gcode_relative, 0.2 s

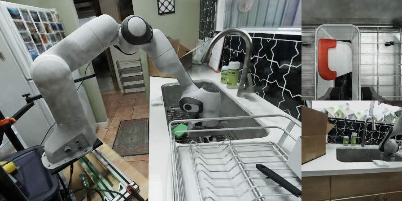R 476 -365 127, -1 1 -100, -71 70 1, 23. Camera -111 -625 677, 60 67 -44, 70 -71 -12

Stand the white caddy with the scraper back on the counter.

G91 G1 X1.3 Y15.3 Z-1.0 A-4.8 B-4.8 C-0.3 S22.9
